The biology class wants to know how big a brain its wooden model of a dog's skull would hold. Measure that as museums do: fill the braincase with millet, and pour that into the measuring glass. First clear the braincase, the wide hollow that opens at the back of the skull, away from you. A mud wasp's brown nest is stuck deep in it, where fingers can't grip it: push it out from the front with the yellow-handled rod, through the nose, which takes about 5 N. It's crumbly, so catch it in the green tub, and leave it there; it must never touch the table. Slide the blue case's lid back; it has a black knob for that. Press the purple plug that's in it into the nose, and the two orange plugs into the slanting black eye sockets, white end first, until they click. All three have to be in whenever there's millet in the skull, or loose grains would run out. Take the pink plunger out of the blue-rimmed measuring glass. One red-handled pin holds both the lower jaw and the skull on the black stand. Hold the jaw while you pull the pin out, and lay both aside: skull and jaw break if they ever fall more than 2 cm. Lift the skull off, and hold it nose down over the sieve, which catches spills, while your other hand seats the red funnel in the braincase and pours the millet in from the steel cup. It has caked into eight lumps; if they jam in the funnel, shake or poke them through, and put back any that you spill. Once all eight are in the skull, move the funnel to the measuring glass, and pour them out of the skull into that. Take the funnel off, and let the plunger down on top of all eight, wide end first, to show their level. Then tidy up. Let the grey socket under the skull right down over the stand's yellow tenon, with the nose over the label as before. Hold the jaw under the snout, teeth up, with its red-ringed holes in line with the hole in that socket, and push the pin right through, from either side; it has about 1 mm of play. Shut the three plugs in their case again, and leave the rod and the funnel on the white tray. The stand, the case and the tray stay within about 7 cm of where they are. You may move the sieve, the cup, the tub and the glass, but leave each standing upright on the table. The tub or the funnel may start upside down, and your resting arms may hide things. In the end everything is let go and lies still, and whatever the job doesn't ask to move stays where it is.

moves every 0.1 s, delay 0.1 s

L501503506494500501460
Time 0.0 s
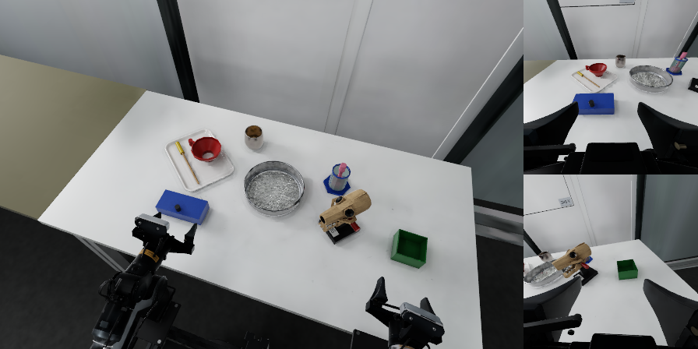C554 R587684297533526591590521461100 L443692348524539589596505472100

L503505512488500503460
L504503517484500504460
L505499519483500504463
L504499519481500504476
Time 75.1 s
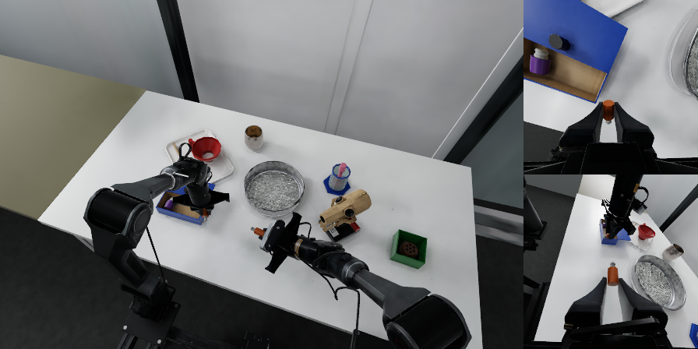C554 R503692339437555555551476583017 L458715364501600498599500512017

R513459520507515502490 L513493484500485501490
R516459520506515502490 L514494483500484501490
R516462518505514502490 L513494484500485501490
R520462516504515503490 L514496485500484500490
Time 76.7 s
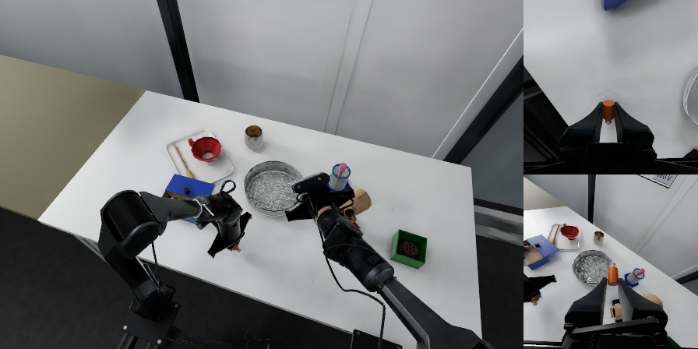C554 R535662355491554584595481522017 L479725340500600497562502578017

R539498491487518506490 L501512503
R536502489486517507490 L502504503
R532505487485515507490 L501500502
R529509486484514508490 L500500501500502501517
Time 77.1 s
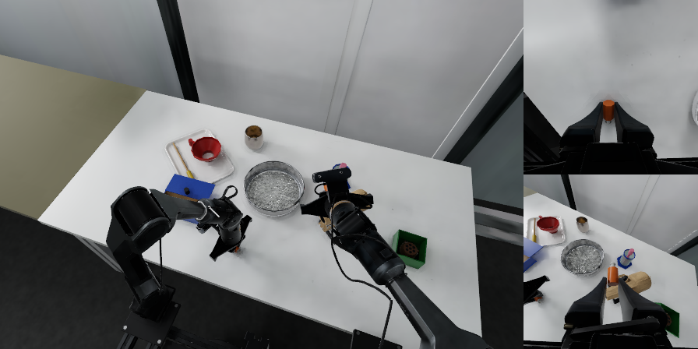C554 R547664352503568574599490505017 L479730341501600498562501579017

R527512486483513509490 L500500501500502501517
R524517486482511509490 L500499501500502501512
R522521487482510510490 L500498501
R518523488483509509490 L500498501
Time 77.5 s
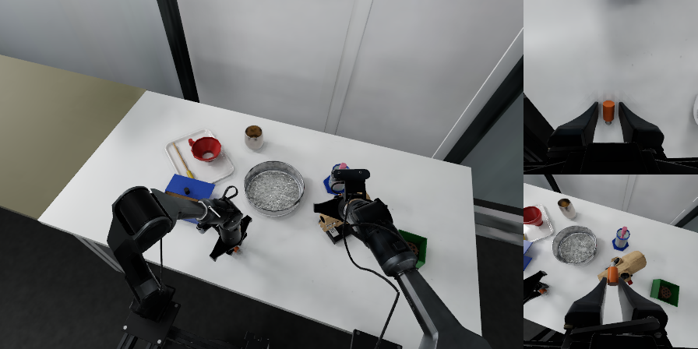C554 R556669348505581558600500492017 L479730341501600498562501579033

R515521491486508508490 L501498502
R513517493489507507490 L501498502
R510510496493505505490 L501498502
R509508497495504504490
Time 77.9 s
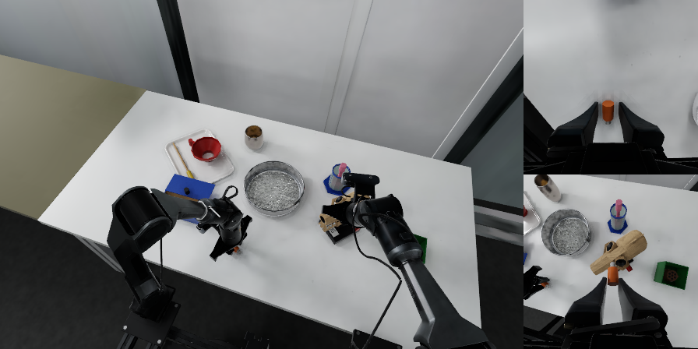C554 R560677344501590543598507483017 L479730341501600498562501579033

R508507498495503503490
R508508498496503503490
R508508498496503503490
R508507498496503502490
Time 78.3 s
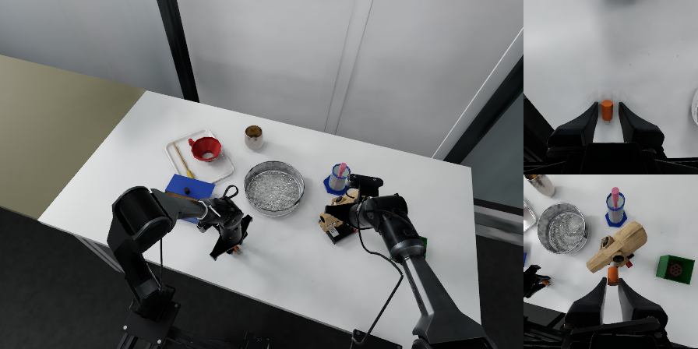C554 R562680343499592539597510479017 L479730341501600498562501578033

R508508497496503502490
R507508497496503502490
R506506498497502501490
R505504498
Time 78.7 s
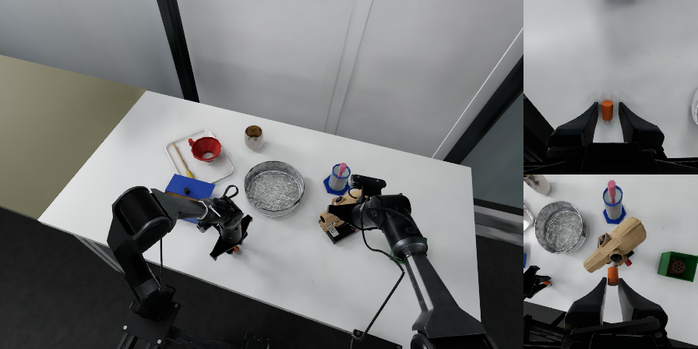C554 R563681343497593536596512476017 L479730341501600498562501578033

R504503498
R504502499
R504502499
R504502499
R504501499
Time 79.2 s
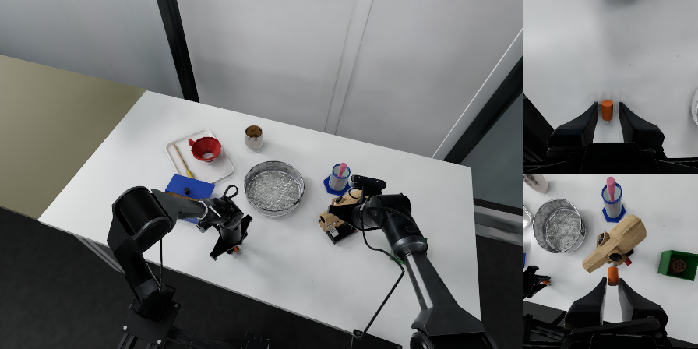C554 R563682343497594535596512476017 L479730341501600498562501578033

R503501499
hold
hold
hold
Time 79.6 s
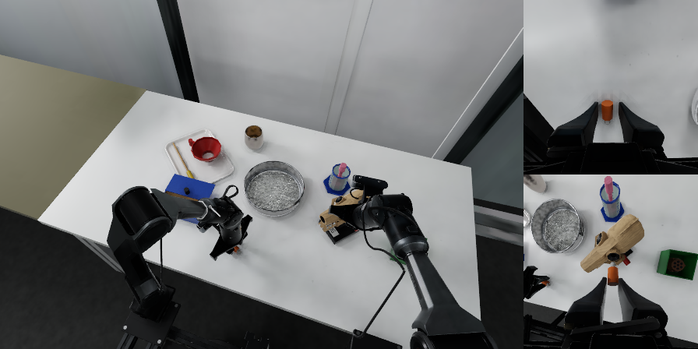C554 R564682343497594534596512475017 L479730341501600498562501578033

hold
L500488500
L500475500
L498467502497500496500
L496466504493500491500
L493477505489500486500
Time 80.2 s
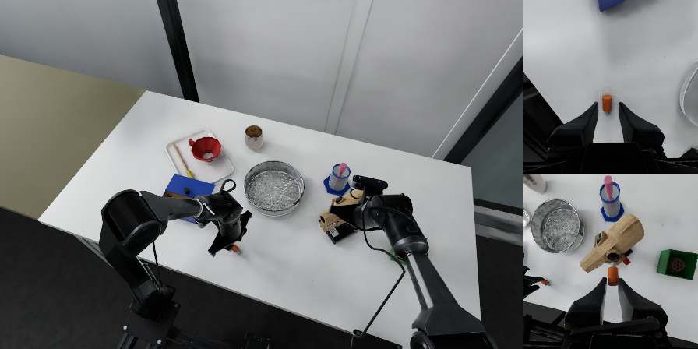C554 R564682343497594534596512475017 L479723342502600497563501577033

L493487504486499483500
L494493504485500481500
L495495504486500481500
L497497501490500486500
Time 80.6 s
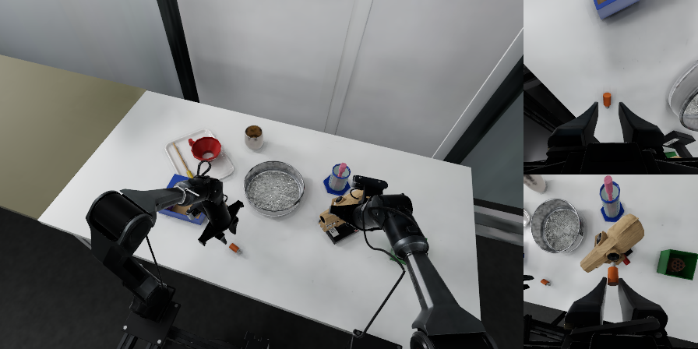C554 R564682343497594534596512475017 L476718344520596482563502578033

L498498501491500488500
L497499501490499489500
L496499502489499488500
L499498502493499491500
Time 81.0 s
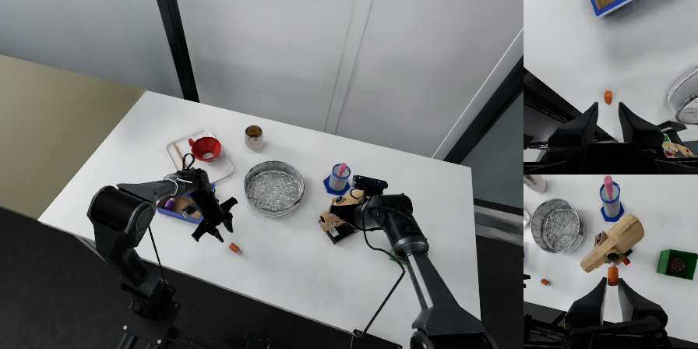C554 R564682343497594534596512475017 L474717345532590472564502577033

L500497503493499491500
L499497504492499490500
L498498504492499490500
L500498502495499492500
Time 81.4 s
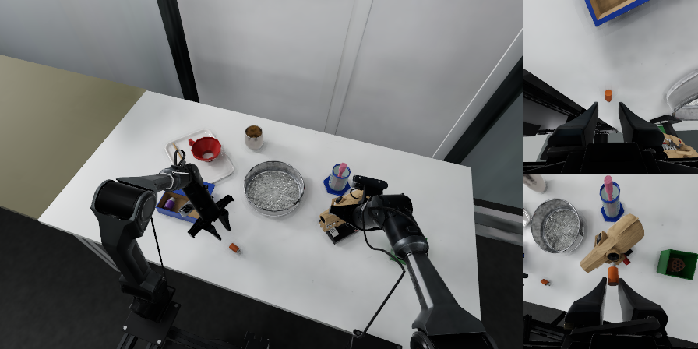C554 R564682343497594534596512475017 L473717346540584464564502577033

L502498500497499496500
L503499500499498498500
L503499500
L503499500
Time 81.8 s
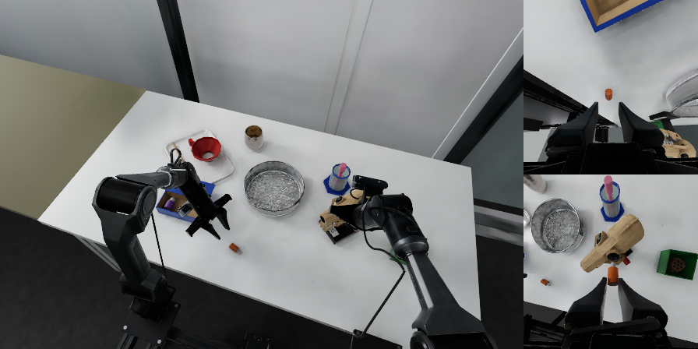C554 R564682343497594534596512475017 L472717346543582462564502576033

L503500500
L502500500
hold
hold
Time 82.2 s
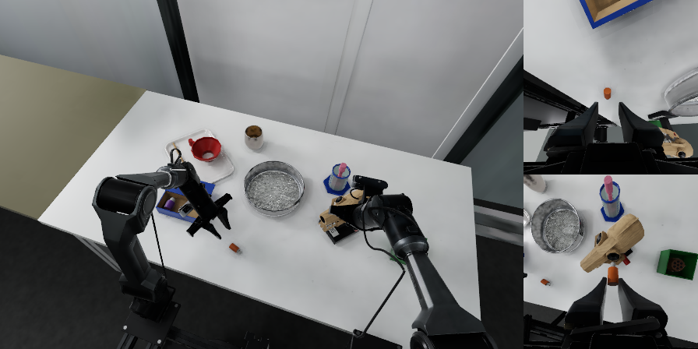C554 R564682343497594534596512475017 L473716347544581462563501577033

hold
hold
R501504504 L503509495
R502509508501499501490 L507517491499499500500
R502509511 L511523489
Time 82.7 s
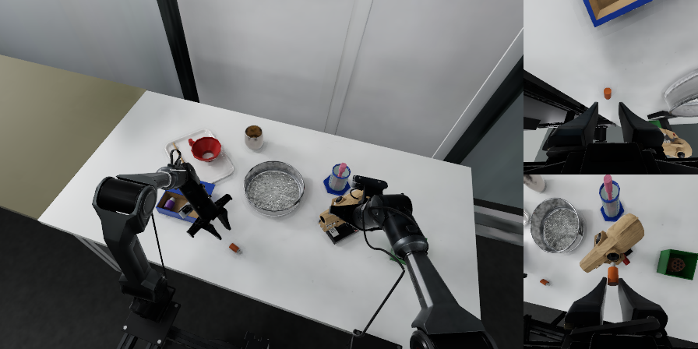C554 R565683343497594533596512475017 L473717346545581462562502578033

R500506512 L512523490501499500500
R499502510 L509518493
R499500509 L508515495
R499499510 L507513496
